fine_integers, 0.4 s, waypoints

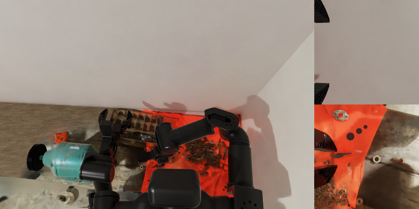R 257 36 53, -3 12 -99, 98 18 0, 26. L 481 228 299, 96 -14 -25, -14 -99 1, 105. Camera 16 56 1249, 45 -2 -89, -5 -100 0
25733,3621,5342,-19479,-23365,-1145,2562,48066,22848,29874,24049,-1655,18674,10520

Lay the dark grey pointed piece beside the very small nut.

24892,4339,1510,-19167,-23464,-1284,2700,48066,22848,29874,24049,-1655,18674,10520
